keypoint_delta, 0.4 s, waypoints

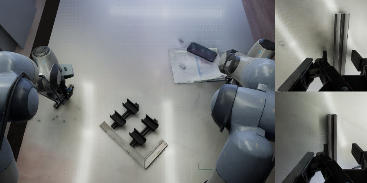R 473 1035 632, -3 100 1, -93 -3 36, 49. L -375 1087 642, 0 100 0, -89 0 46, 50. Camera 1105, 0 85 52, 100 0 0

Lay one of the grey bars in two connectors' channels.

R505503512512498498503503498 L500499500504500497496500501
